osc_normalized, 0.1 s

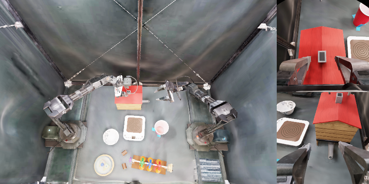R 250 -135 193, -16 90 -41, 99 17 0, 49. L 272 73 198, -1 -57 -82, -100 1 0, 56. Camera -226 7 1233, 43 -1 -90, 2 -100 2

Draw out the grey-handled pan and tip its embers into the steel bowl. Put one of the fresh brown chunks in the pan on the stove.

[0.016, 0.000, -0.089, 0.003, -0.003, -0.031, -0.45, -0.031, 0.005, 0.024, 0.004, -0.028, -0.080, -0.64]
